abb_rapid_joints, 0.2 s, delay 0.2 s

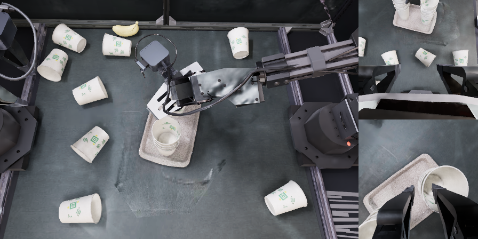R joints 3 13 7 -31 57 64, 71 -1 143, 43 28 -86, 68 -73 10, 25. L joints 6 -50 35 -1 76 7, 14 272 279, 0 -48 -88, -100 -2 1, 63. Camera -244 0 711, 40 -5 -92, -2 -100 5
T_ROB_R: MoveAbsJ [3.2,13.4,7.5,-31.0,57.0,64.2], vmax, fine, tool0;
T_ROB_R: g_MoveTo 24.7;
T_ROB_L: MoveAbsJ [6.1,-49.6,35.1,-0.9,76.2,6.8], vmax, fine, tool0;
T_ROB_L: g_MoveTo 63.4;

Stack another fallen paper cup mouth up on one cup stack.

T_ROB_R: MoveAbsJ [5.2,8.7,6.0,-30.1,62.0,62.1], vmax, fine, tool0;
T_ROB_R: g_MoveTo 25.5;
